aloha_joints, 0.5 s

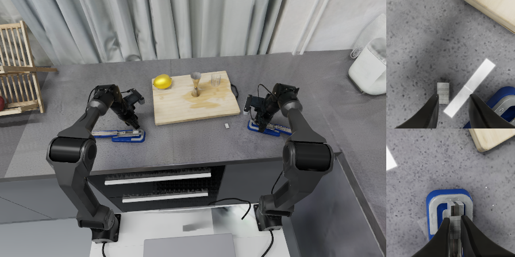R joints -9 90 -70 9 60 -81, 341 -309 49, 24 9 -97, 91 -37 19, 11. L joints -9 103 -82 -9 62 48, 384 210 28, 17 -13 -98, -80 -60 -6, 28. Camera -177 -13 781, 56 -3 -83, -7 -100 -1
[-0.153, 1.795, -1.426, -0.158, 1.087, 0.841, 0.28, -0.155, 1.573, -1.216, 0.162, 1.049, -1.409, 0.11]

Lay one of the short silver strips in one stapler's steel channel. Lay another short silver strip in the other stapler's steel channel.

[-0.147, 1.773, -1.438, -0.159, 1.064, 0.838, 0.28, -0.155, 1.579, -1.216, 0.166, 1.054, -1.409, 0.00]
